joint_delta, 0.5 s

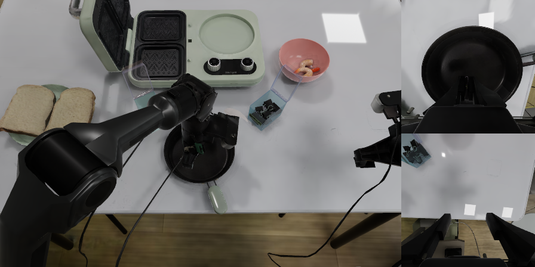R joints -12 73 -51 0 58 -16, 251 -337 141, 22 -6 -97, 8 -99 8, 70. L joints -41 125 -93 -1 61 64, 333 20 15, 1 0 -100, -98 20 -1, 3. Camera 17 10 680, 47 0 -88, -1 -100 0

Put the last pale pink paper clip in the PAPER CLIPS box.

R500500500500500500499 L510451490530548446497
